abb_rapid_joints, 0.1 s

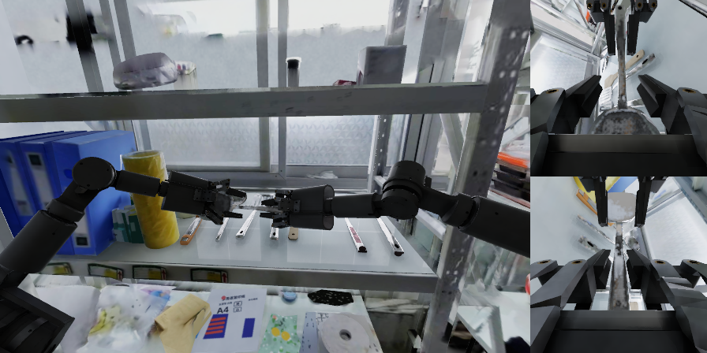R joints 4 73 12 -78 68 37 -36, 685 14 108, 64 69 -34, 56 -11 82, 21. L joints -153 -83 120 -82 -66 70 83, 698 92 115, 40 -82 -41, -57 13 -81, 49. Torso joints 124. Base. Camera 106 1 403, 95 3 -32, 2 -100 -2
T_ROB_R: MoveAbsJ [4.3,72.9,11.7,-78.5,67.6,36.7,-35.9], vmax, fine, tool0;
T_ROB_R: g_MoveTo 21.3;
T_ROB_L: MoveAbsJ [-152.9,-82.5,119.7,-81.6,-66.0,70.3,82.6], vmax, fine, tool0;
T_ROB_L: g_MoveTo 48.9;
Set_torso [124.1];
Set_base [0.0,0.0,0.0];

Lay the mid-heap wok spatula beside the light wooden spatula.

T_ROB_R: MoveAbsJ [3.1,71.2,11.9,-77.2,68.9,35.6,-35.2], vmax, fine, tool0;
T_ROB_R: g_MoveTo 0.0;
T_ROB_L: MoveAbsJ [-152.8,-81.0,119.2,-84.9,-66.4,71.6,80.6], vmax, fine, tool0;
T_ROB_L: g_MoveTo 49.3;
Set_base [0.1,0.0,0.0];
